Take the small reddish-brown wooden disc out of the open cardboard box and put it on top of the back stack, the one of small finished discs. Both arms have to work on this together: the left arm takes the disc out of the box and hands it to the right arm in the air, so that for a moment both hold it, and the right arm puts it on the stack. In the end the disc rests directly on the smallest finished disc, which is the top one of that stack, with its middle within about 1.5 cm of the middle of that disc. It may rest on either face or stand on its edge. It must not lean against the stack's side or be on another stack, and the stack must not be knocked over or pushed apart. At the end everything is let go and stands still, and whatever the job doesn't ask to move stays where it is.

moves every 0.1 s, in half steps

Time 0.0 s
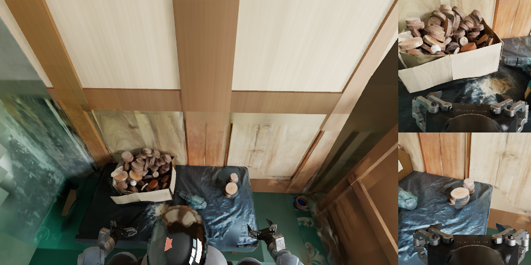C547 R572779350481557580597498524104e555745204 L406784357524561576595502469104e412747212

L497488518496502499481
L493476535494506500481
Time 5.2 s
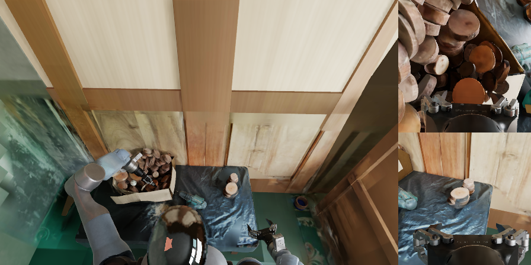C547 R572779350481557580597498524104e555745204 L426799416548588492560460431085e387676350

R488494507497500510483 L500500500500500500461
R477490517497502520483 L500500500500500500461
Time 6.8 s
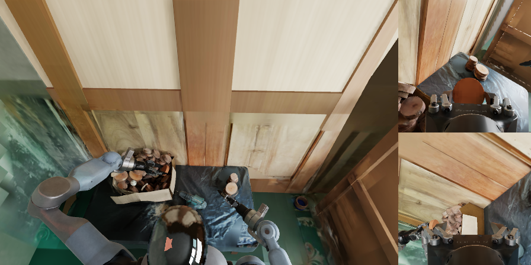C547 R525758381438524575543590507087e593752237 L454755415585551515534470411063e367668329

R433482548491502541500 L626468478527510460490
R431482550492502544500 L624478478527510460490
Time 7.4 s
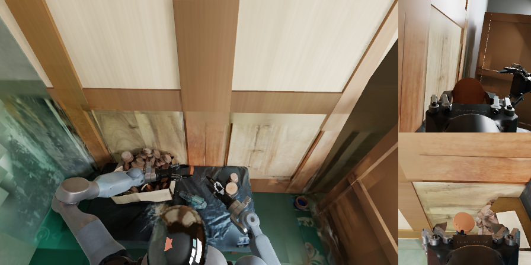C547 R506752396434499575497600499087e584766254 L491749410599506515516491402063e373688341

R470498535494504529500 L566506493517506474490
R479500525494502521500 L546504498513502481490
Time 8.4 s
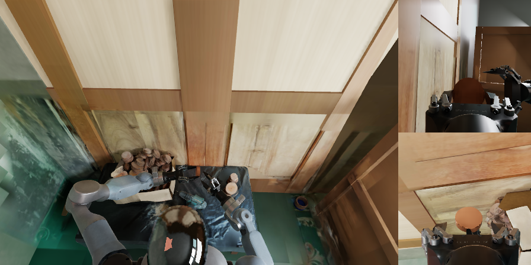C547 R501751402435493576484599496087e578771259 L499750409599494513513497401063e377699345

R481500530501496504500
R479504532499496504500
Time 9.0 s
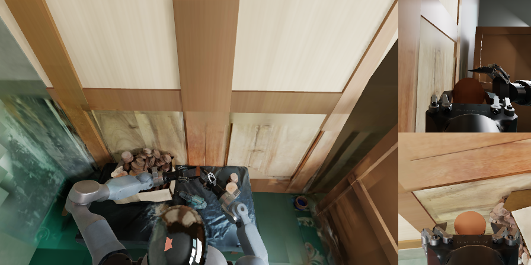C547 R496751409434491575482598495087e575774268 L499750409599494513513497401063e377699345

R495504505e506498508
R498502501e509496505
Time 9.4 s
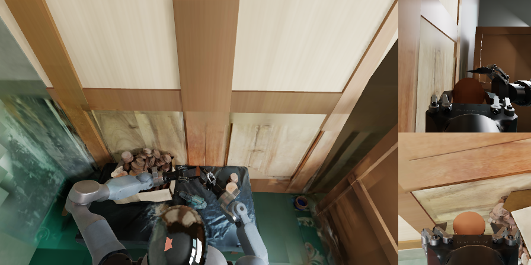C547 R496751410434491575482598495087e575773269 L499749409599494513513497401063e377699345

hold
R500500500500500500460
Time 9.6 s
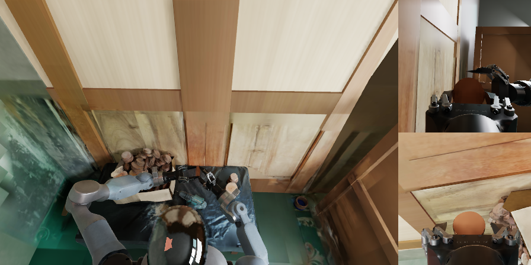C547 R496751410434491575482598495081e575773269 L499749409599494513513497401063e377699345

R500500500500500500460
R500500500500500500471
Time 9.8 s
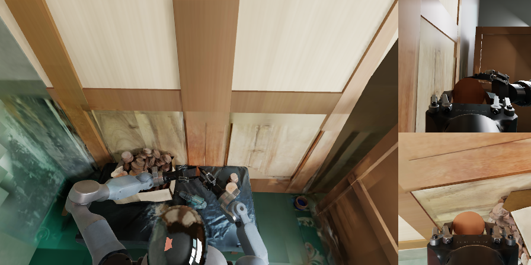C547 R496751410434492575482598495061e575773269 L499749409599494513513497401063e377699345

R500500500500500500486
R500500500500500500486
R500500500500500500486
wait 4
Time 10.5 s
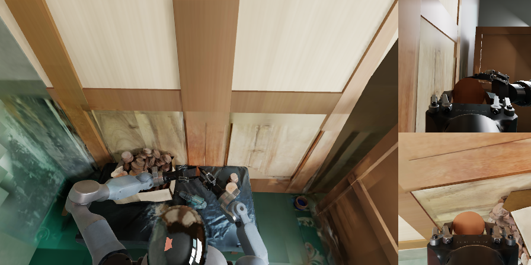C547 R496751410434492575482598495061e575773269 L499749409599494513513497401063e377699345

L500502500500500500528
L500502500500500500528
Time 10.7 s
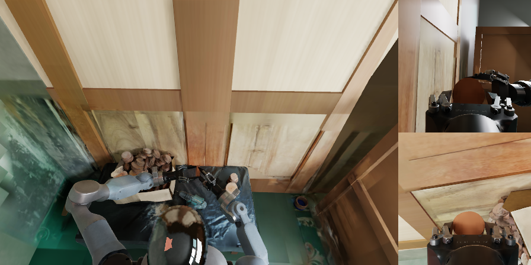C547 R496751410434492575482598495061e575773269 L499749409599494513513497401076e377699345

L500502500500500500522
L500502500500500500506
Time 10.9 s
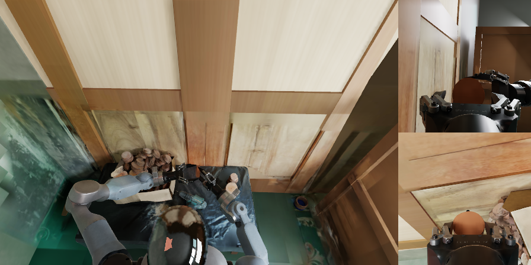C547 R496751410434492575482598495061e575773269 L499749409599494513513497401089e377699345

hold
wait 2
R517502505503498488490 L484502498499500502500
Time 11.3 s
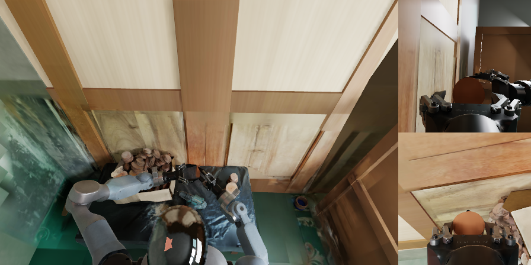C547 R496751410434492574483598495061e576773269 L498750409599494513513497401089e376699344

R535502509506498477490 L468504496498500506500
R563508519509496459490 L450510493494498513500
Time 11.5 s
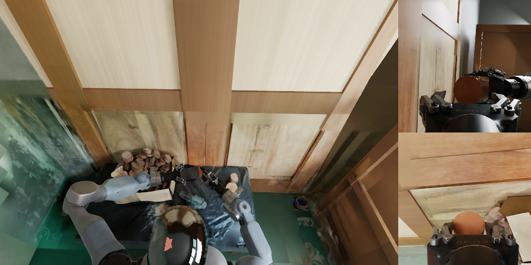C547 R500753411432498573494600497061e582770271 L494751408599498513513497401089e374698342

R577514521510494447490 L443512489491496518500e448488447
R597522530514494440490 L440516486487496524500e446486440
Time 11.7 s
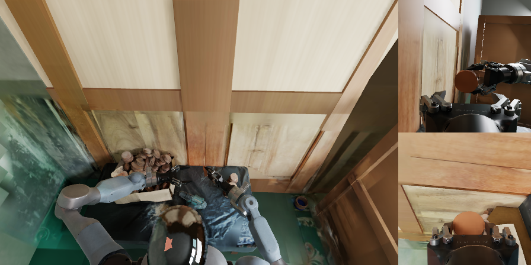C547 R509755413431509571515599502061e591764274 L488754407599507514515494401089e369696337

R599534533515492438490e600416537 L443514487487494524500
R600548537515494438490e593410538 L454514486487496524500
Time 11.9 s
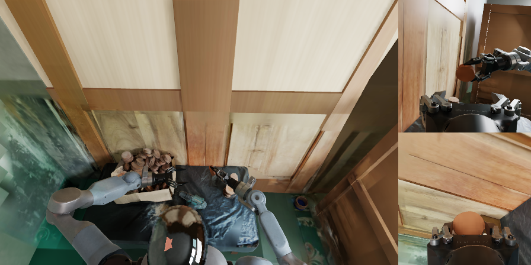C547 R519758416432521571537592509061e600756278 L482756406597517516518490402089e365693332

R593556533513492437490 L459520485487496525500
R585566531510492439490 L470516488490496520500
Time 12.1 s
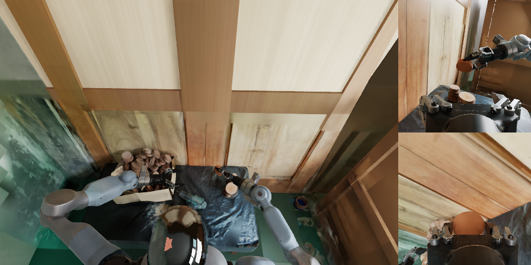C547 R529765420436533570558580514061e606749281 L478759404595526516520487403089e362690329

R586566536512494439490 L480508490494498513500
R578574532512492439490e539436531 L491504494496500507500
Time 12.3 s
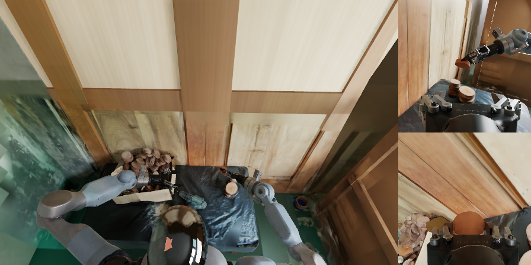C547 R537772423443543570574564520061e610744284 L477760403594530516521486403089e361689327

R575576531512492439490e537436533
R571578528510492439490
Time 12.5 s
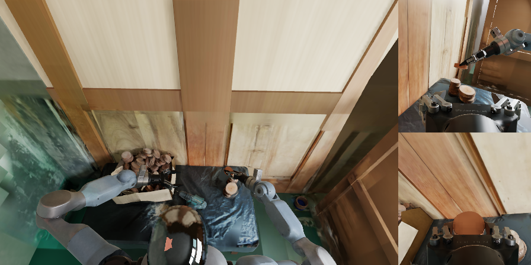C547 R545779427453552571586544525061e613738287 L476760404594531516521486403089e361689327

R558578524510492441490
R547572519510494447490
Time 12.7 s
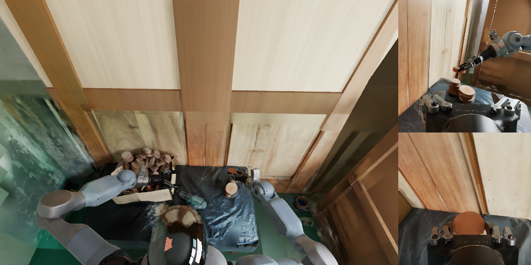C547 R552787429463558572593523529061e613737290 L476760403594531516521486403089e361689327

R535564516511494453490e502486523
R523550508506496469490e503484519
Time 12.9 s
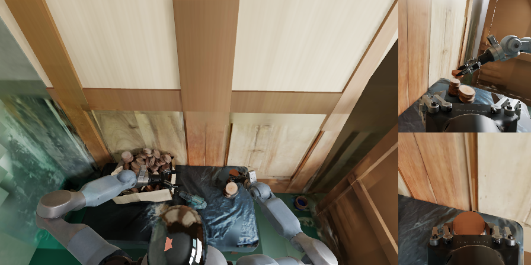C547 R554793430470561574595508532061e613736292 L476760403594531516521486403089e361688327

R519536505503498480490
R511518505501500490490
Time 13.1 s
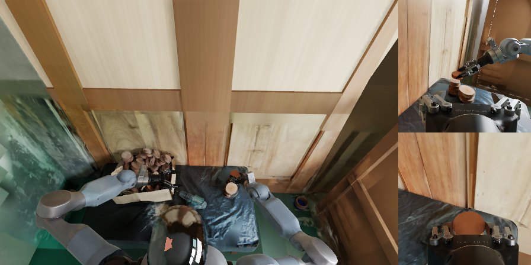C547 R556796431473562574595502532061e614735293 L476760403594531516521486403089e361688327

R503506503
hold
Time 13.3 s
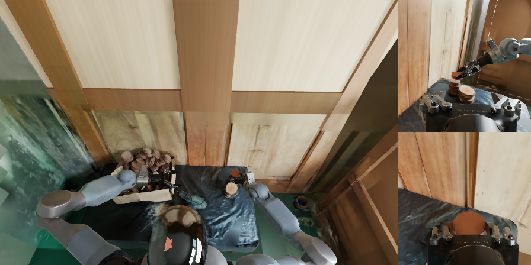C547 R556796431474562574595501532061e613735293 L476760403594531516521486403089e361688327

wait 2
R502506501
R499510502
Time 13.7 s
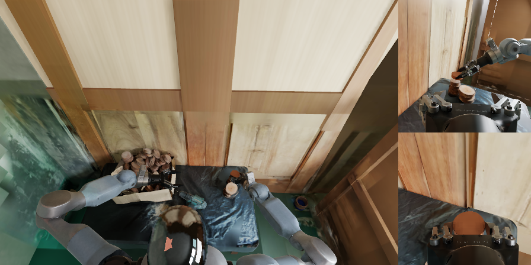C547 R556797431474562574595501532061e613735293 L476760403594531516521486403089e361688327

R499512502
R499514502
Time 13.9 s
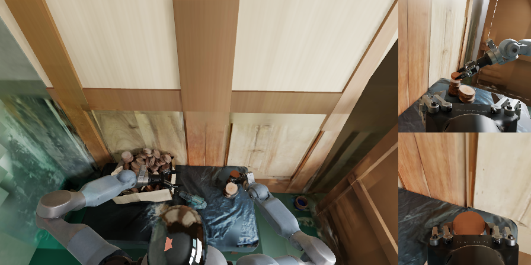C547 R556798431474562574595501532061e613736294 L476760403594531516521486403089e361688327

R499514502e504490507
R496516499e504486509
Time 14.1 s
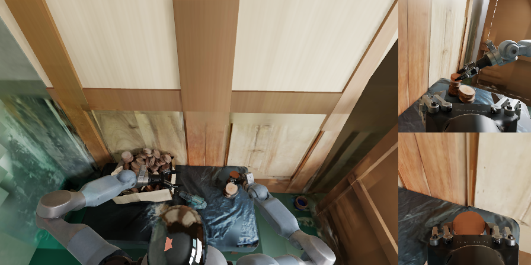C547 R556799431474562574595502532061e613735294 L476760403594531516521486403089e361688327

R502510501
R502510501
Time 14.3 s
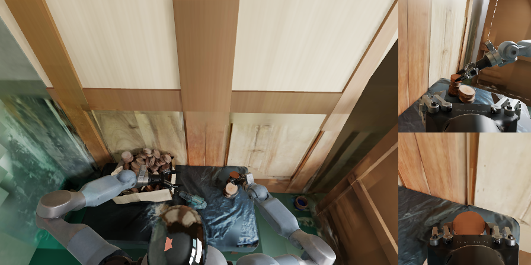C547 R556800431474562574595501532061e613734295 L476760403594531516521486403089e361688327

R502510501
R500508500
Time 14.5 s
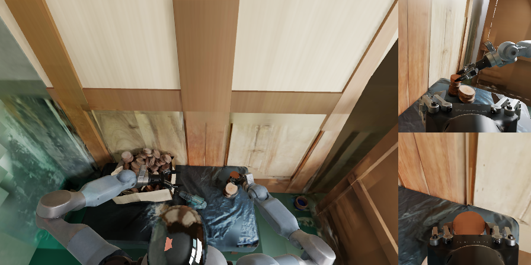C547 R556801432474562574595501532061e613735295 L476760403594531516521486403089e361688327

R498508499
R498508499
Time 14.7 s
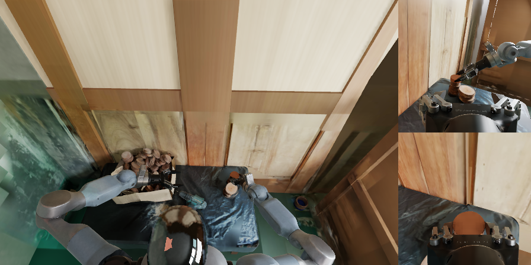C547 R556801432474562574595501532061e613735295 L476760403594531516521486403089e361688327

R498510499e505490505
R499512498e505488505
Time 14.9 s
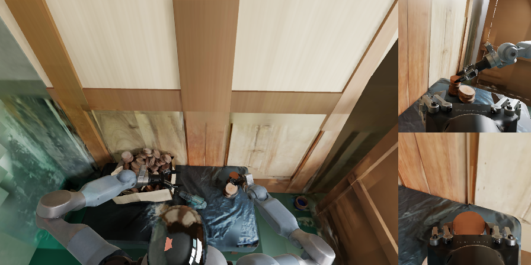C547 R555802432474562574595502532061e613734296 L476760403594531516521486403089e361688327

R502510499
R505512497
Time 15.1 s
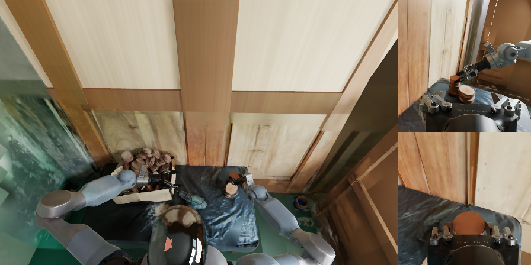C547 R555802432474561574595502532061e613734296 L476760403594531516521486403089e361688327

R500500500
R500500500500500500490
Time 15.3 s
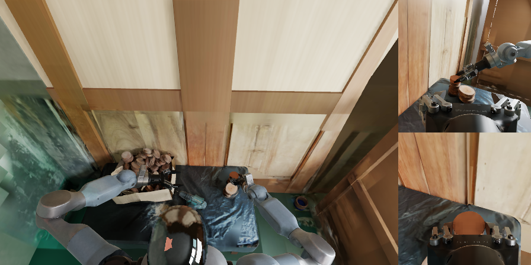C547 R555802432474562574595502532061e613734296 L476760403594531516521486403089e361688327

hold
hold
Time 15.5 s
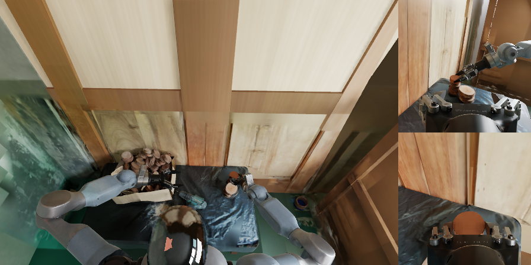C547 R555802432474561575595502532061e613734296 L476760403594531516521486403089e361688327

hold
R501502498500500500528
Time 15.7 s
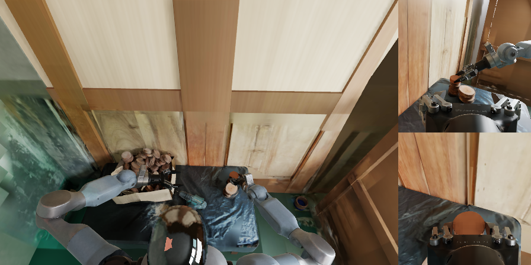C547 R555802432474561574595502532063e613734296 L476760403594531516521486403089e361688327

R501502498500500500528
R500500500500500500522
